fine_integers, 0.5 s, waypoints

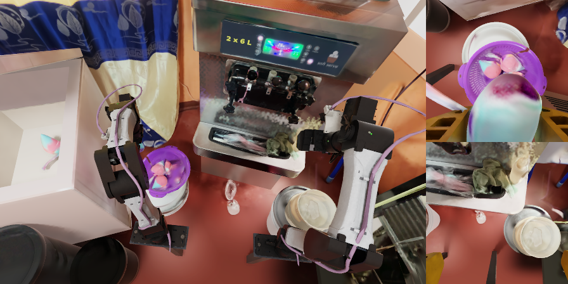R 272 -277 314, 49 -1 -87, -1 -100 1, 94. L 309 384 128, 2 22 -98, 99 13 5, 47. Camera -118 39 890, 53 3 -85, 9 -100 2
27194,-27723,31351,30291,-151,7879,9440,30869,38387,12796,-19752,-22602,-2762,4667

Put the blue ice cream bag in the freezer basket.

27188,-27727,31358,30290,-155,7882,9440,29231,44799,20394,-19196,-23350,-4241,200
